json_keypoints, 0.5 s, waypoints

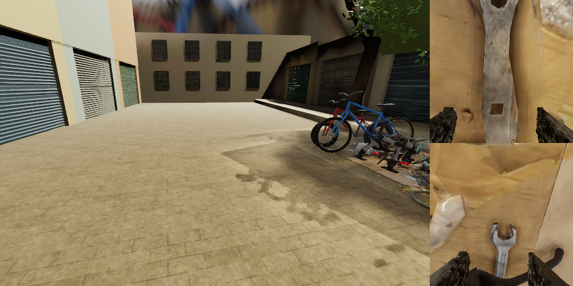R 294 -215 51, -5 -1 -100, -7 -100 1, 45. L 372 -31 46, 20 2 -98, 5 -100 -1, 63. Camera -2946 -2132 1131, 22 93 -28, 97 -23 0
{"right": {"points": [300.1, -214.0, 171.2, 296.5, -182.7, 50.9, 291.6, -247.9, 51.8]}, "left": {"points": [347.2, -33.0, 163.1, 373.8, -72.2, 45.2, 369.5, 10.8, 46.0]}}

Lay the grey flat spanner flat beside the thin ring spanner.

{"right": {"points": [300.7, -213.8, 174.2, 296.9, -181.7, 54.1, 292.2, -247.2, 54.7]}, "left": {"points": [338.6, -35.0, 140.9, 364.0, -72.9, 22.6, 359.9, 9.0, 23.9]}}
